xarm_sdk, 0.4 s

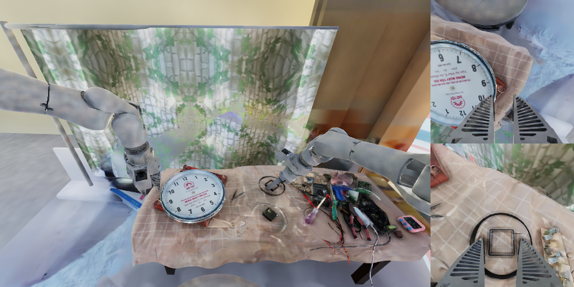R 665 -272 22, 33 26 -91, 61 -79 0, 71. L 504 270 152, 19 7 -98, -34 94 0, 39. Base. Camera 41 26 674, 84 0 -55, 0 -100 1
right.set_servo_cartesian([665.2, -272.0, 21.6, -179.8, -24.8, 37.3])
right.set_gripper_position(501)
left.set_servo_cartesian([504.4, 270.2, 152.4, -179.9, 11.4, -159.9])
left.set_gripper_position(275)
base.move(0.0, 0.0, 0.0)

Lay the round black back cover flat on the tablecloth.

right.set_servo_cartesian([656.1, -272.4, 44.4, -179.5, -24.2, 37.6])
right.set_gripper_position(508)
left.set_servo_cartesian([504.3, 270.2, 152.3, -179.9, 11.4, -159.8])
left.set_gripper_position(284)
base.move(-0.1, 0.0, 0.0)
